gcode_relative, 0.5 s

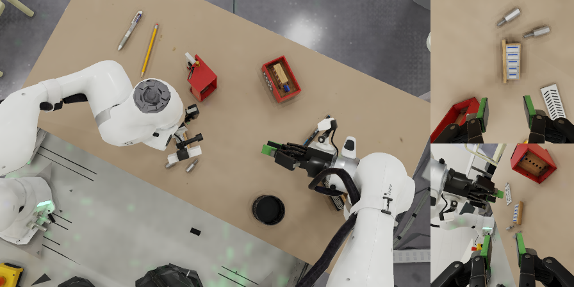R 439 -211 186, -6 94 -33, 50 -26 -83, 31. L 402 41 113, 4 -3 -100, -74 67 -5, 47. Camera 275 -137 1181, 11 6 -99, 43 -90 0

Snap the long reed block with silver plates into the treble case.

T1 G91 G1 X-21.7 Y-40.7 Z0.7 A9.4 B-17.2 C3.2 S32.4
T2 G91 G1 X-19.2 Y-7.5 Z-42.3 A8.2 B-3.8 C-2.7 S46.8
